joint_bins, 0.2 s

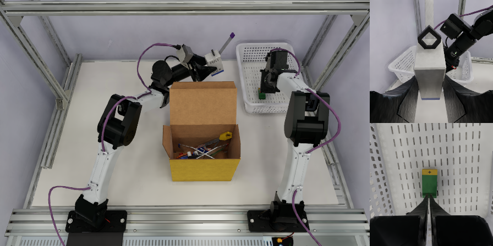R joints -3 128 97 -23 1 1, 540 -338 52, 59 -5 -81, -8 -100 0, 0. L joints -27 141 102 63 43 -15, 521 -94 235, 29 -91 29, -95 -32 -3, 34. Camera -167 1 954, 51 1 -86, 0 -100 -1

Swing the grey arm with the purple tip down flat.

128 107 142 101 120 136 0 128 128 128 128 128 128 0
